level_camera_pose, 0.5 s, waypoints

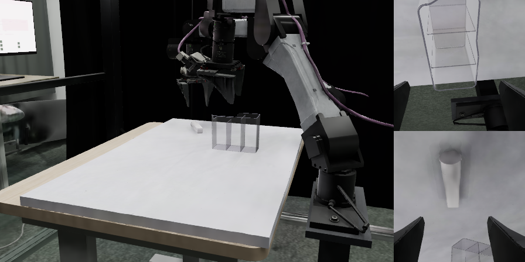R 2 228 1318, 1 100 0, 97 0 22, 62. L 100 164 1076, -3 99 12, 32 -10 94, 87. Camera 320, 0 24 97, 100 -1 0
R501557579501600500597500522062 L525541519497599512532490594087

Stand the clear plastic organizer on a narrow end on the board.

R500571576503600498597498522062 L525558520500600501531499595087
